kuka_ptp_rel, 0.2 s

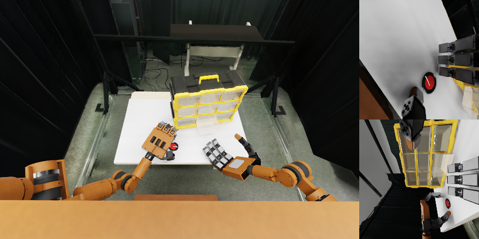R joints 103 -54 -124 -89 48 47 162, 477 -268 148, 69 35 64, 9 -91 41, 104, tips -131 -34 145, -211 -153 120, -188 -184 117, -161 -210 104. L joints -110 -92 -20 30 -51 56 -155, 494 45 21, 1 2 -100, 95 32 2, 77, tips -133 52 135, -170 140 126, -145 167 126, -117 191 115. Torso joints 622. Camera 86 -1 857, 59 -2 -80, 0 -100 2

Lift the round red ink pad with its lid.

R: GRIP(102.8)
L: PTP_REL {A1 -0.48, A2 -0.56, A3 0.12, A4 -1.66, A5 0.65, A6 0.39, A7 -1.36}
L: GRIP(68.7)
L: SET_index({index_x 6.5, index_y -5.7, index_z 1.6})
L: SET_middle({middle_x 7.5, middle_y -7.0, middle_z 1.9})
L: SET_ring({ring_x 6.8, ring_y -6.9, ring_z 1.6})
